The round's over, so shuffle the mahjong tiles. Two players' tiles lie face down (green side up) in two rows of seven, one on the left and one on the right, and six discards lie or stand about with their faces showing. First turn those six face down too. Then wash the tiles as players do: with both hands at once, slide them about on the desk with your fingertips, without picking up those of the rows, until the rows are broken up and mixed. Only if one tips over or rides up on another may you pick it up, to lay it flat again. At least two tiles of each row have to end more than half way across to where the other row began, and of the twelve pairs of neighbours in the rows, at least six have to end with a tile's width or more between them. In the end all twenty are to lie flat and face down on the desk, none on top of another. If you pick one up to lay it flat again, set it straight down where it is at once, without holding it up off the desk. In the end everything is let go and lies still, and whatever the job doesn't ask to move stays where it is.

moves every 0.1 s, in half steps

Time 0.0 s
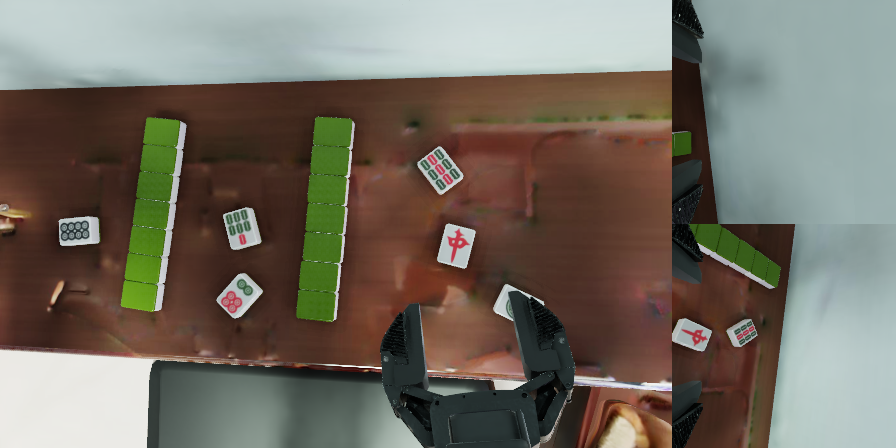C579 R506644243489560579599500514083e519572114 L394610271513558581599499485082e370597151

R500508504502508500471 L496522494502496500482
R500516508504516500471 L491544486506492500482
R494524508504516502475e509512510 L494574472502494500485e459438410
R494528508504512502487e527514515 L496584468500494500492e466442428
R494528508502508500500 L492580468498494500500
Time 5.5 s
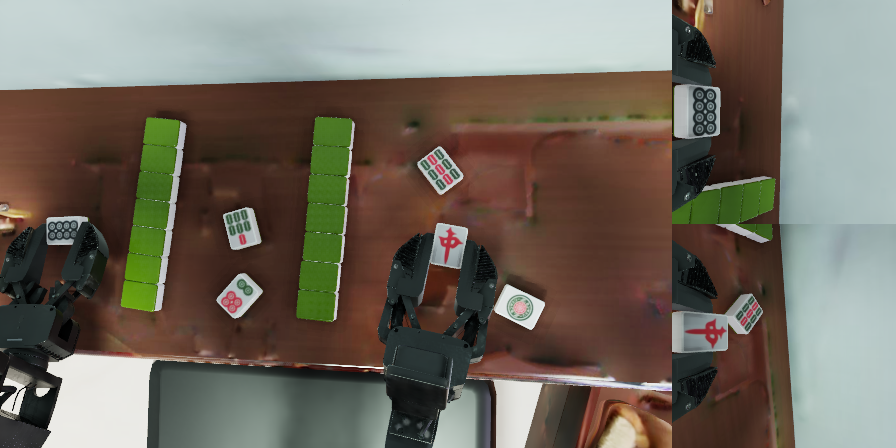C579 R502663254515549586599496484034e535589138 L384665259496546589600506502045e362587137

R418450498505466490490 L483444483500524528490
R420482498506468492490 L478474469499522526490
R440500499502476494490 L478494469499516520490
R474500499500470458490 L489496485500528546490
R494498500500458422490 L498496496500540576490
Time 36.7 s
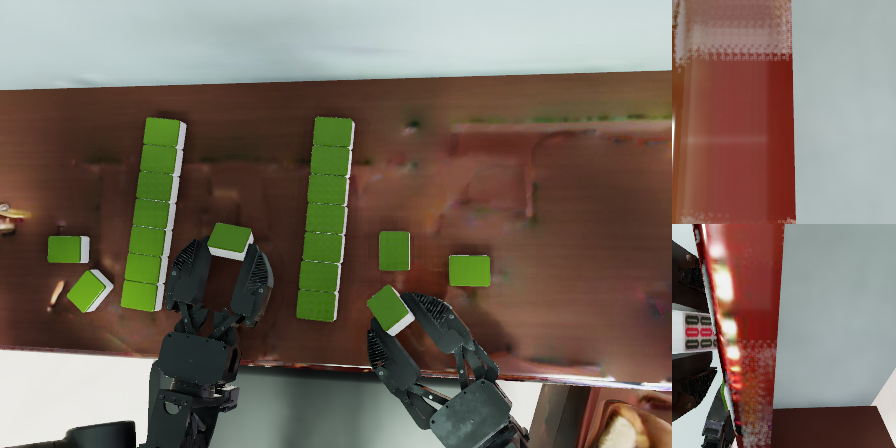C579 R486670234437520575423500436034e548590157 L439670255518521596402500518045e371602189

R502512502504500504490 L506510500508502498490
R502512502504502502490 L502510500
R502512502504502502490 L504510498504500500490
R502508502 L504506500
R504504504502500500524 L506502500502500498525
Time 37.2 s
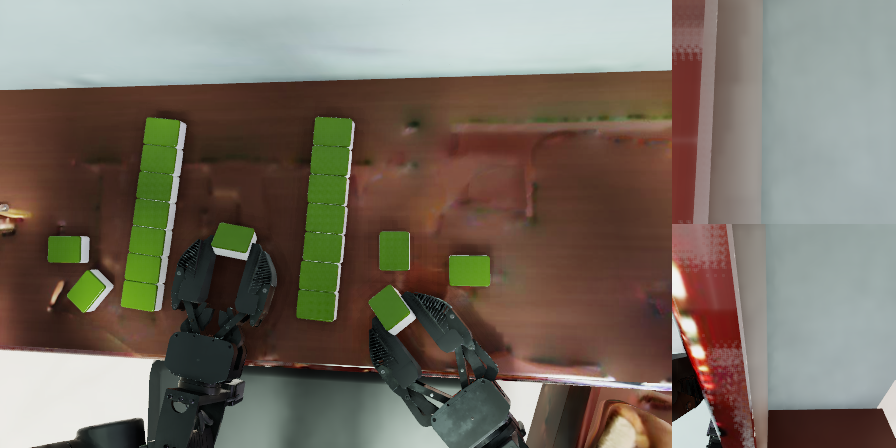C579 R487673234437517576423500436035e542594158 L439673255517517597402499518046e377603186

R502500504500500500524 L504502498500502498524
R500500504500500500520 L502500498500502500520
R500498502500500500509 L500498500500500500509
hold
hold
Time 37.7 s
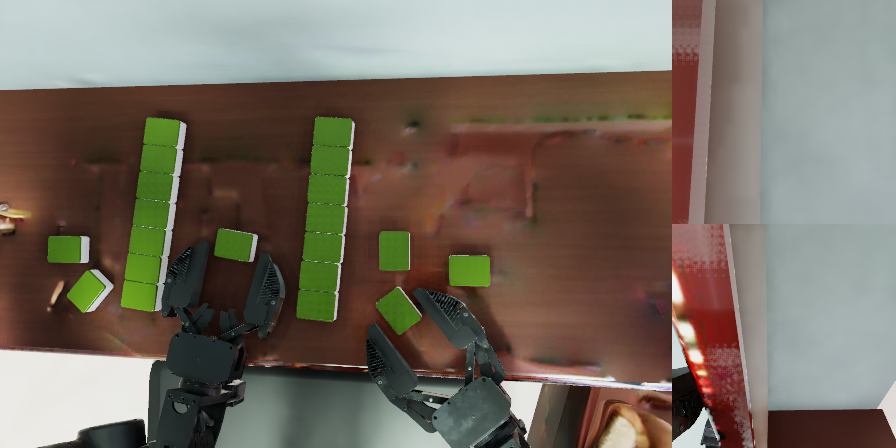C579 R487673235437517576423500436057e542594159 L440673254518517597402500518069e377604186

hold
hold
hold
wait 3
R500482500498500498500 L500482500496500500500
R500466500494500494500 L500466500492500502500
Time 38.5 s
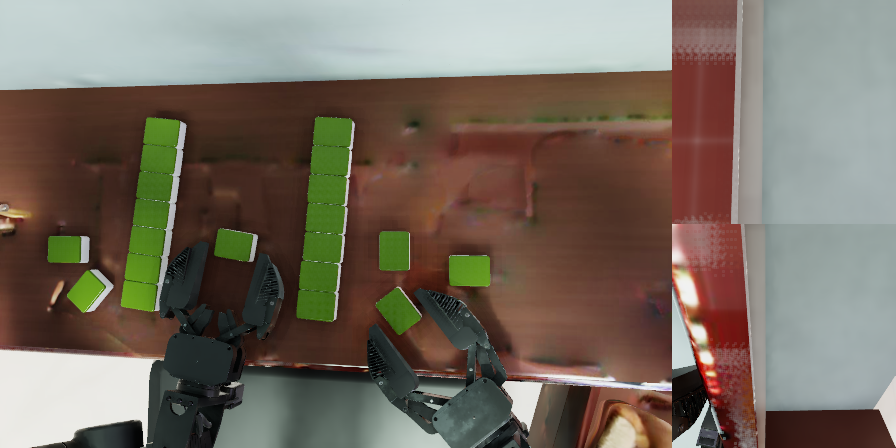C579 R487671235438520576423501437057e547590158 L439670254518519596402499518069e372602188

R498438500485498489500 L500442500480500503500
R490420499477498483500 L502428500468500504500
R486414499475498483500 L504424502466502504500
R478420495473498483500 L504432502466502504500
R480452495461516522500 L502462502474484465500
